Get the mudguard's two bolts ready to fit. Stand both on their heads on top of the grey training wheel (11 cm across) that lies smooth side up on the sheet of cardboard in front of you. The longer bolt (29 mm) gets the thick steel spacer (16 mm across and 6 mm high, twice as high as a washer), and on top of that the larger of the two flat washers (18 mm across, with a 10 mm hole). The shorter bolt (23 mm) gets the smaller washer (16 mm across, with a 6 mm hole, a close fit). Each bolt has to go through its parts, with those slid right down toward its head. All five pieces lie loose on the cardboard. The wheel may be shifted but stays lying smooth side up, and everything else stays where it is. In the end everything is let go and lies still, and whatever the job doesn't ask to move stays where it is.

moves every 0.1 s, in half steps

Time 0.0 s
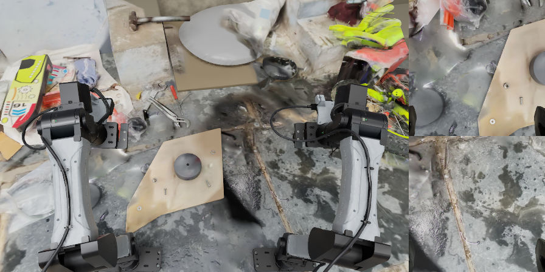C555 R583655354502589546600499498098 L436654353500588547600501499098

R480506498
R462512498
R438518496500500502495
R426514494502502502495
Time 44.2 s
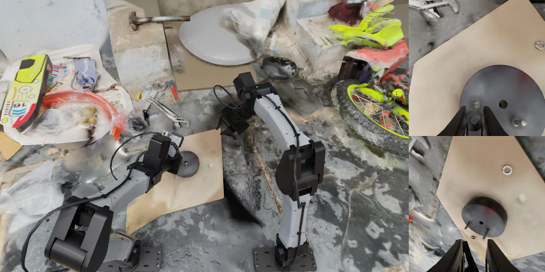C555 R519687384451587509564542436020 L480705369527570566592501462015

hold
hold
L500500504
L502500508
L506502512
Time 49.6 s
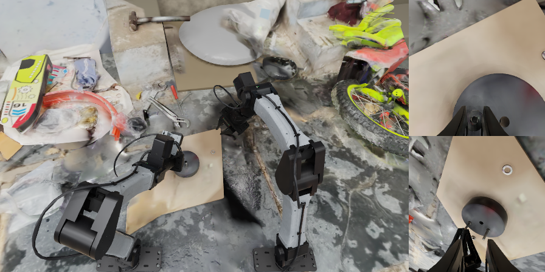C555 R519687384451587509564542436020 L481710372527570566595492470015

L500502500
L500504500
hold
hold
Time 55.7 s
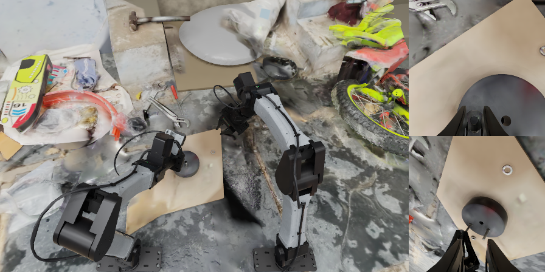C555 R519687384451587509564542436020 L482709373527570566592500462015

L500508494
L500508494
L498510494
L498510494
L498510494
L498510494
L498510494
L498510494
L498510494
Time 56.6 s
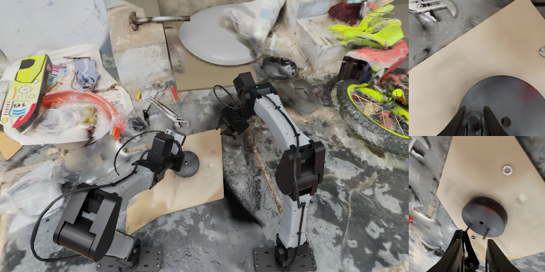C555 R519687384451587509564542436020 L482708373527570566592500462015

L498510494
L498508496
L500504498
hold
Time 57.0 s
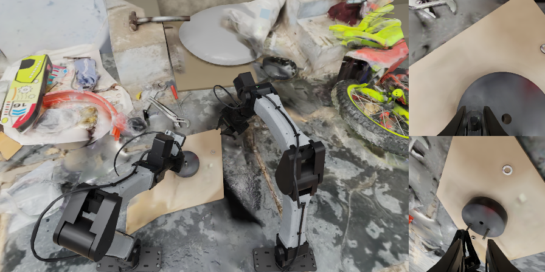C555 R519687384451587509564542436020 L481709372527570566592500462015

hold
L500502498502504504500
L498504498502510510500
L498504498504514514500
L500502498506516516500
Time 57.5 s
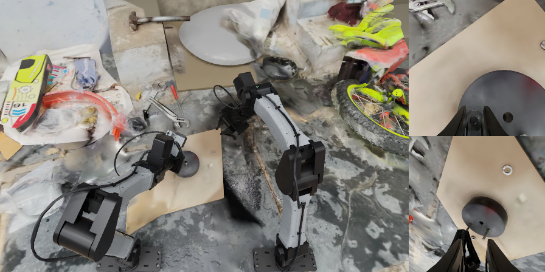C555 R519687384451587509564542436020 L481710372527570566591505458015

L500504498504512512500
L500504498502508508500
L500502500502504504500
hold
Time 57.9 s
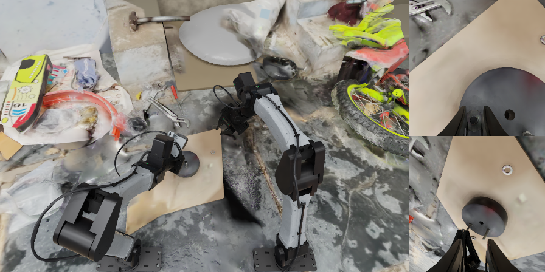C555 R519687384451587509564542436020 L481710372527570566589508455015

L500504498
L500504498
L500504500
hold
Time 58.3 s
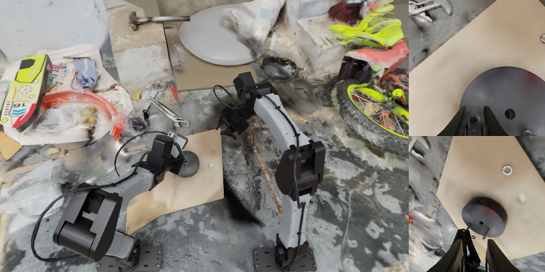C555 R519687384451587509564542436020 L481710372527570566589509455015

L500504500
L498506500
L498506500
L500506500
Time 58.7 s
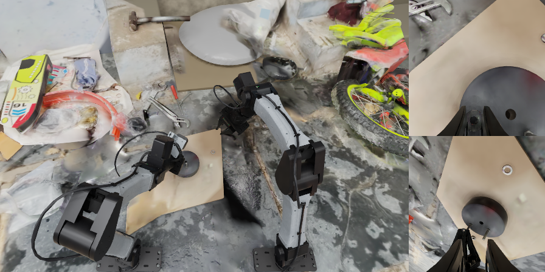C555 R519687384451587509564542436020 L481710372527570566589509455015

L502506500
L500504500
L498504498
L498506498
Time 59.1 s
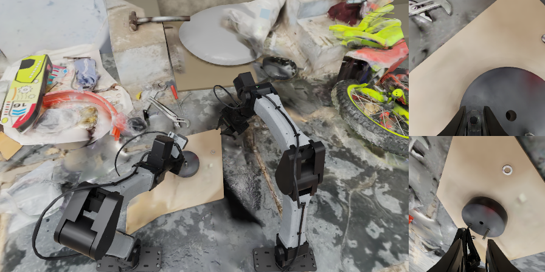C555 R519687384451587509564542436020 L481711372527570566589509455015

L500506498
L500506498
L498506498
L498508498
L500508498
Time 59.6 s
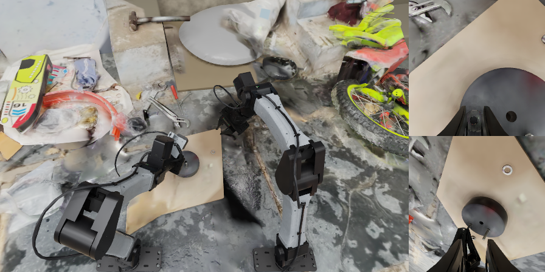C555 R519687384451587509564542436020 L481711372527569567589509455015

L500508496
L500508496
L498508496
L498508496
L498508496
L500508496
L500508496
L498508496
L498508496
L498506496
L500506496
L500506496
L498506496
L498506496
L498504496
L500502498
hold
L500498500
L500496500
L500494500
L500494500
L500492500
L500490502
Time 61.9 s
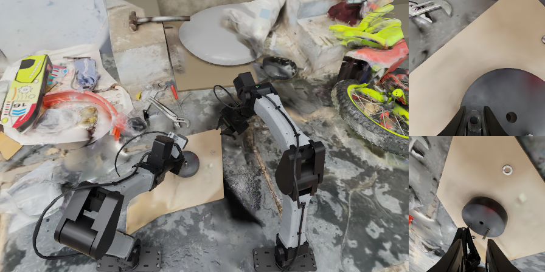C555 R519687384451587509564542436020 L481711372527569567589509455015

L500488502
L500486502496490490500
L500486502492482482500
L502484502494482482500
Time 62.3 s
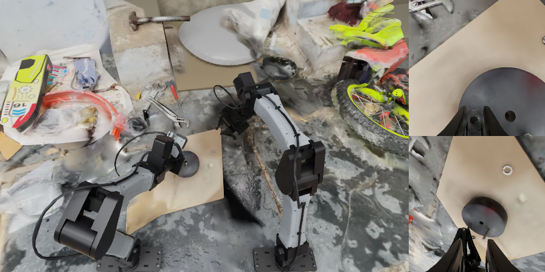C555 R519687384451587509564542436020 L481711372527570566591505458015

L502482504496488486500
L502480504500494492500
L502480504500496494500
L504480504
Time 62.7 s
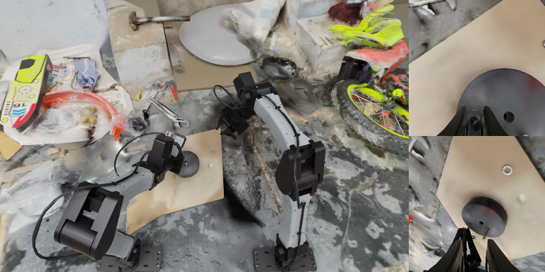C555 R519687384451587509564542436020 L481711372526571566592502461015

L504478504
L504480504
L502480504
L504480506
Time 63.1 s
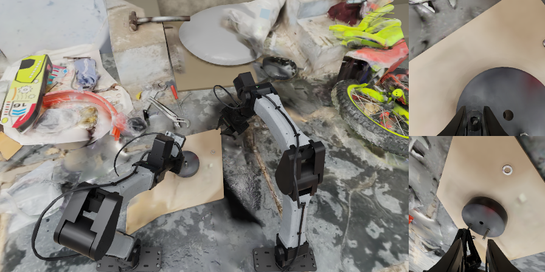C555 R519687384451587509564542436020 L481711371526572565592501462015

L504480508
L504482508506500498500
L504482510506500498500
L502484508
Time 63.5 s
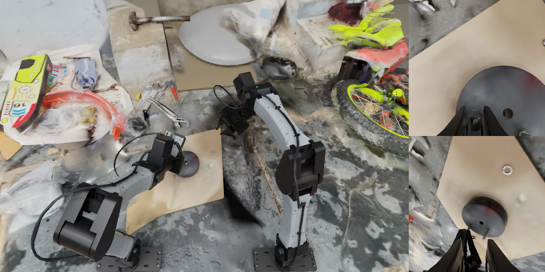C555 R519687384451587509564542436020 L481711371526572564593501462015

L502484508
L504484508
L504484508
L502486508
L502486508
L502486508
L504488508
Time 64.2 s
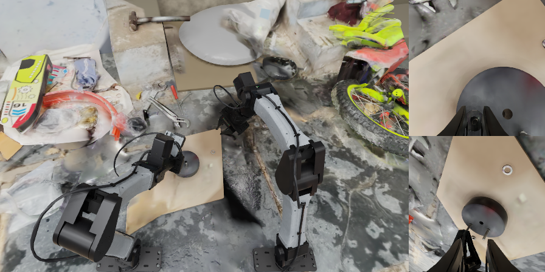C555 R519687384451587509564542436020 L481710371526572565593501462015

L504490506
L502494504
L500496502
L500496502
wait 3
L500500502
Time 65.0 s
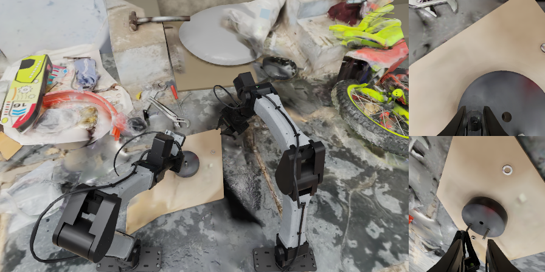C555 R519687384451587509564542436020 L481709372526571566593501462015

L498502500
L498504500
L496504498
L496506496
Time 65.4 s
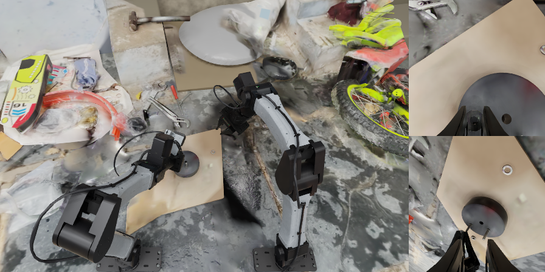C555 R519687384451587509564542436020 L481708372527570566593501462015

L496508496
L496508496
L496510496
L496510496
L496510494
L496512494
L496512494
L496512494
L496512494
L496512494
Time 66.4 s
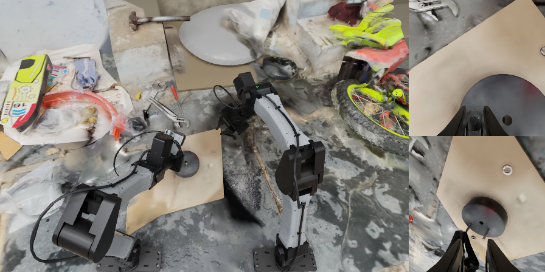C555 R519687384451587509564542436020 L481708372527570567593501462015

L498510494
L500508496
L500506498
L500504498
L500504498
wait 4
L498502500
hold
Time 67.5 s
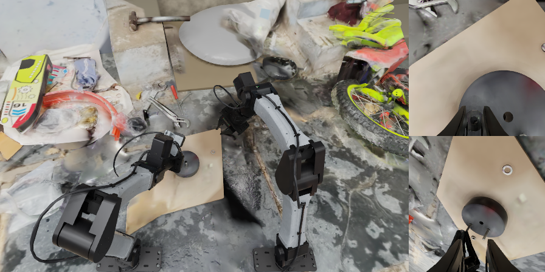C555 R519687384451587509564542436020 L481709372527570566593501462015

hold
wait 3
L500502500502504504500
L500504500504510510500
L500504500506514512500
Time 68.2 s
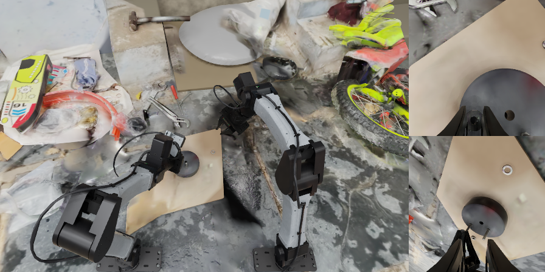C555 R519687384451587509564542436020 L481710372527570566591503460015

L500502500506514514500
L500502500504510510500
L500500500502506506500
hold
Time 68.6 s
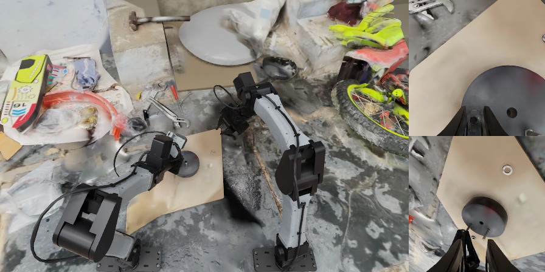C555 R519687384451587509564542436020 L480710372527570566589508456015

L500502500
hold
hold
L502502502
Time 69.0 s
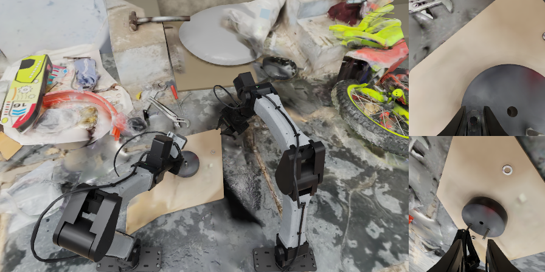C555 R519687384451587509564542436020 L480710371527571566589509455015

hold
L500502500
L500502500
hold
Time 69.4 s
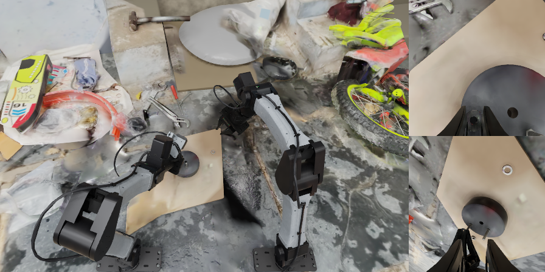C555 R519687384451587509564542436020 L481711372527570566589509455015

hold
L500504500
L500504500
L500506498
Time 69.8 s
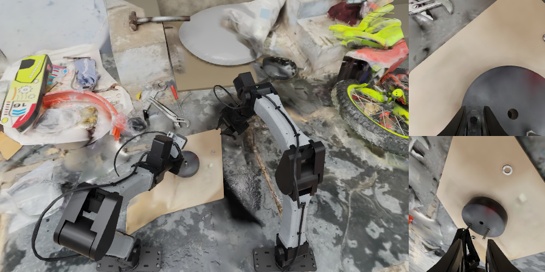C555 R519687384451587509564542436020 L481711372527570566589509455015

L500506498
L500506498
L500508498
L500508496
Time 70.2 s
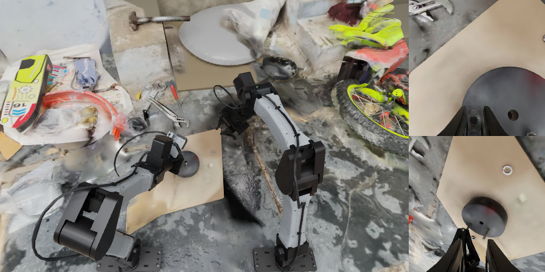C555 R519687384451587509564542436020 L481711372527570567589509455015

L498508496
L498510496
L500510496
L498510496
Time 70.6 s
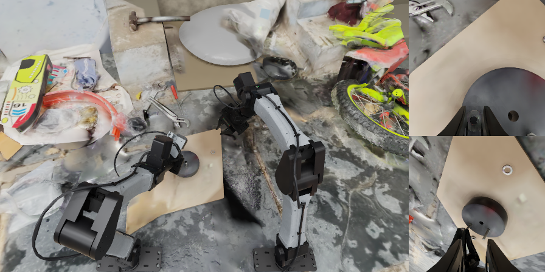C555 R519687384451587509564542436020 L481711372527569567589509455015

L498510496
L498510494
L498510494
L498510494
L498510496
L498508496
L498508496
L498508496
L498508496
L498508496
L498508496
L498508496
L498508496
L500506496
L498504496
L500502496
hold
L500498498
L500496500
L500496500
L500494500
L500492500
L500490500
L500488500496492492500
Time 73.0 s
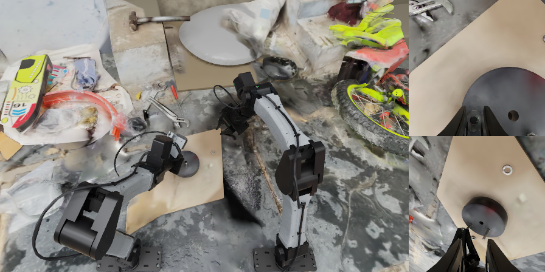C555 R519687384451587509564542436020 L481711372527570566589508455015

L500486500494482484500
L502486502494484484500
L502484504498488488500
L502482504500494494500
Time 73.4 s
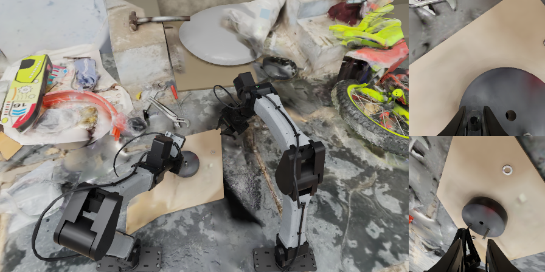C555 R519687384451587509564542436020 L481711372527570566592502460015

L502480504500496496500
L502480504
L502480504
L502480506
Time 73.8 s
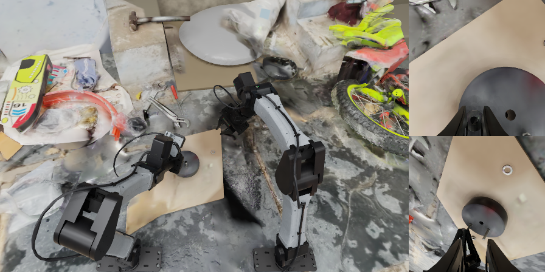C555 R519687384451587509564542436020 L480711372526571565592501461015

L502480506
L502482506
L502482508506498498500
L504482508506500498500
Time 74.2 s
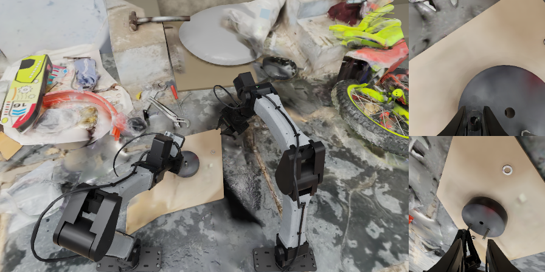C555 R519687384451587509564542436020 L480711371526572565592501462015

L502484506
L504484506
L504486508
L504486508
L502486508
L502486508
L504486508
L504488508
L502488508
L502490508
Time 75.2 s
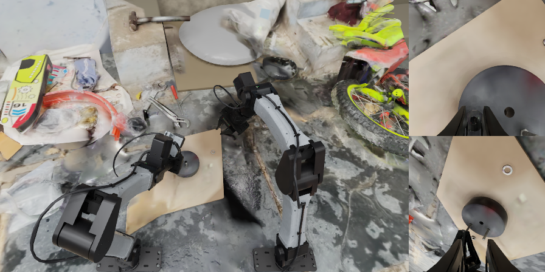C555 R519687384451587509564542436020 L480710371526571565592501462015

L502490506
L502494504
hold
hold
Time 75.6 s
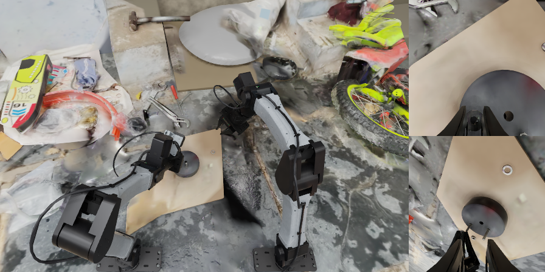C555 R519687384451587509564542436021 L481709372527571566592501462015

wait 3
L498502500
L498502498
L496504498
L496506498
L496506498
L496508496
L496510496
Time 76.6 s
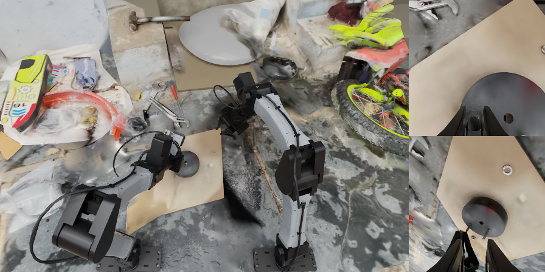C555 R519687384451587509564542436021 L481709372527570566592501462015

L496510496
L496510494
L496512494
L496510494
L496510494
L496512494
L498510494
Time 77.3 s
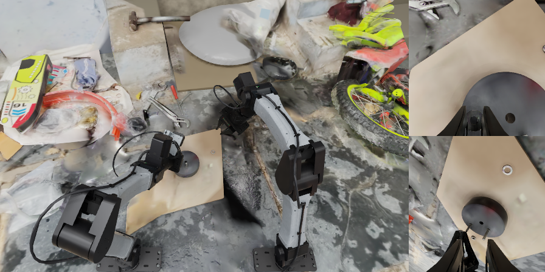C555 R519687384451587509564542436021 L480709372527570566592501462015

L500508496
L500504498
L500504498
L500504498
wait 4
L500502500500502502500
L500504500
L500504500500504504500
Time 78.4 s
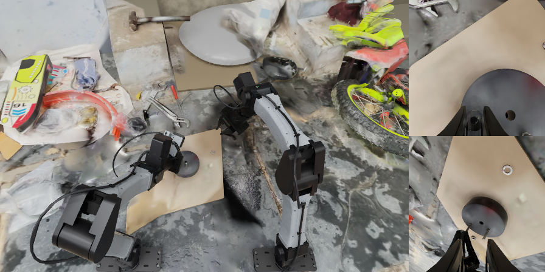C555 R519687384451587509564542436021 L480709372527570566592501461015

L500506500
L500506500
L500504500
L500504500
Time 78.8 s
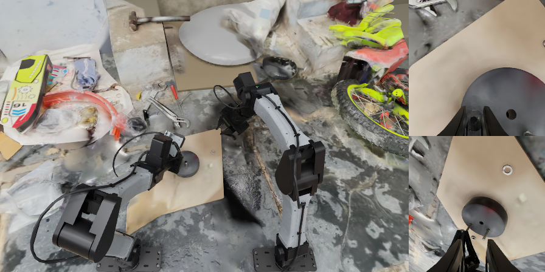C555 R519687384451587509564542436021 L480710372527570566592502460015

L500504500
L500504500
L500504500
hold
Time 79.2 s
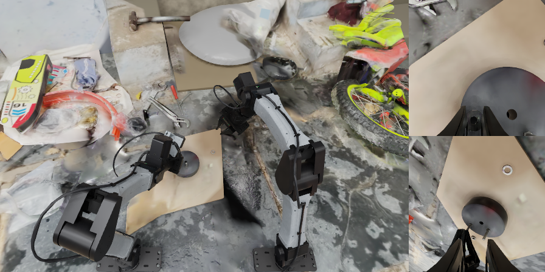C555 R519687384451587509564542436021 L480710372527571566592503460015

L500504500
hold
hold
L500502500
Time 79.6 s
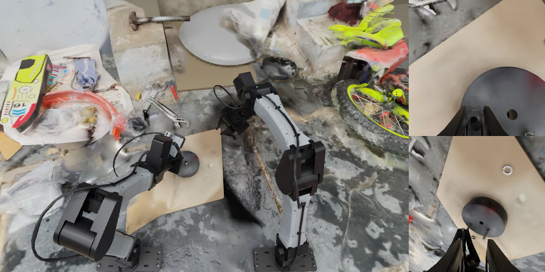C555 R519687384451587509564542436021 L480711372527571566592503460015

L500504500
L500504498
L500504498
L500506498
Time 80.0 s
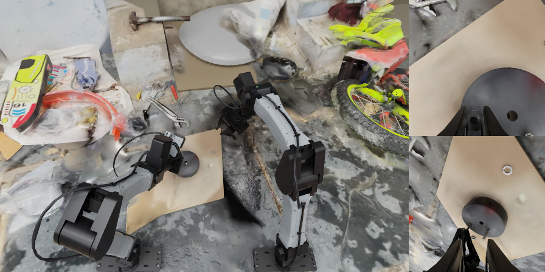C555 R519687384451587509564542436021 L480711372527570566592503460015

L500506498
L500506498
L500508498
L500508498
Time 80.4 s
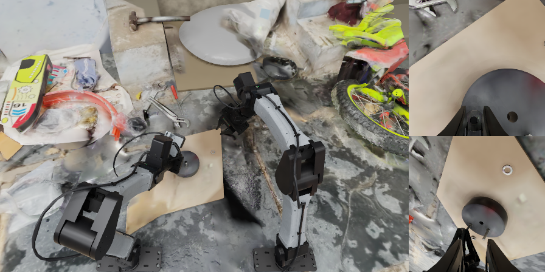C555 R519687384451587509564542436021 L480711372527570566592503460015

L500508496
L500510496
L498510496
L498508496
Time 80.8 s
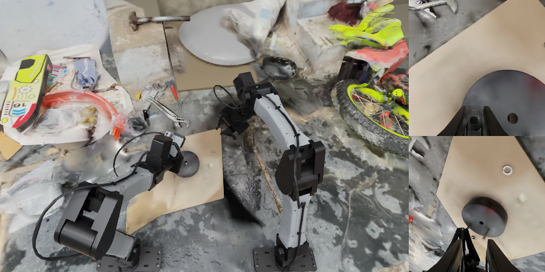C555 R519687384451587509564542436021 L480711372527569567592503460015

L498508494
L500508494
L498508496
L498508496
L498508496
L500508496
L500506496
L500508496
L498506496
L498506496
L500506496
L500506496
L500504496
L500504496
L500502496
L500500498
L500498498
L500496500
L500494500
L500492500
L500490500500498498500
L500490500498494496500
L500488500498496496500
L502486502
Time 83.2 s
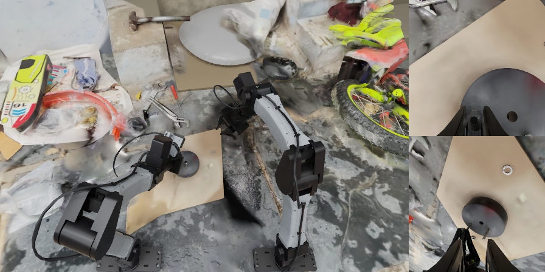C555 R519687384451587509564542436021 L480711372527570566592502461015

L502484502
L502484504
L502482504
L502480504
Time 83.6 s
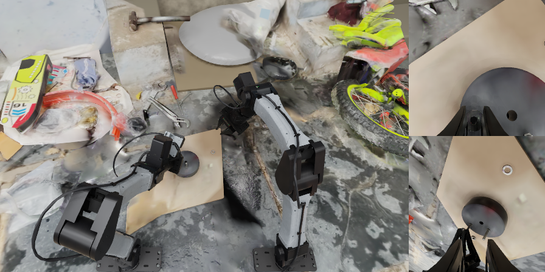C555 R519687384451587509564542436021 L480711372527571566592501461015

L502480504
L502480504
L502480504
L502480504
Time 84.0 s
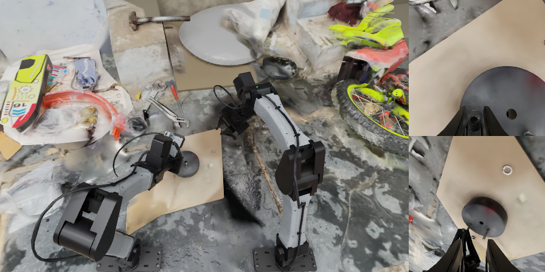C555 R519687384451587509564542436021 L480711372527571565592501461015

L502482506
L504482508
L504482508
L504484510506498498500
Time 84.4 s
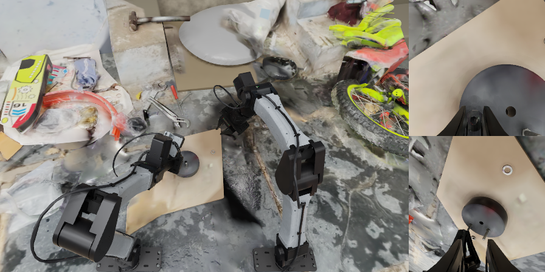C555 R519687384451587509564542436021 L480711371526572564592501462015

L504484508
L502486508
L502486508
L502486508
L502486508
L502486508
L502488508
L502488508
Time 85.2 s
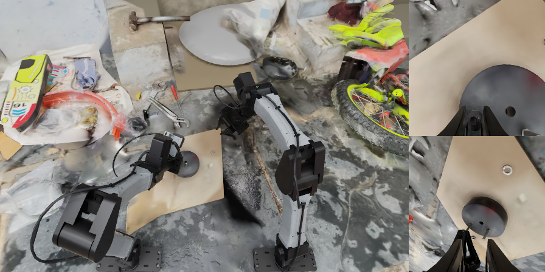C555 R519687384451587509564542436021 L480710371526572564593500462015

L502488508
L500490506
L502492506
L500494504
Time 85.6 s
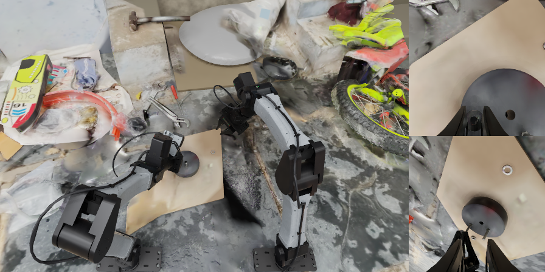C555 R519687384451587509564542436021 L480709372526571566593500462015

hold
hold
hold
L502488498
L502476496
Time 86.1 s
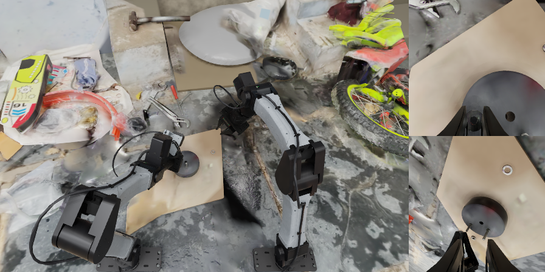C555 R519687384451587509564542436021 L480708372526570566593501462015

L502480492
L504494490
L504510488
L504518486494502502500
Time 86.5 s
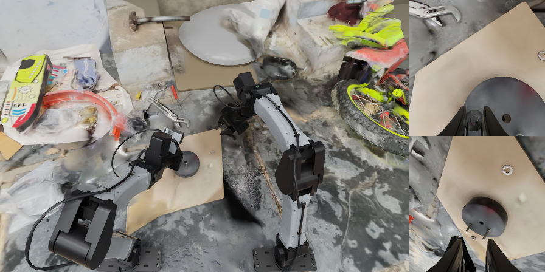C555 R519687384451587509564542436021 L480705372527569568593501463015

L504522484494502502500
L502526484494502502500
L502530484494502502500
L500532484494500502500
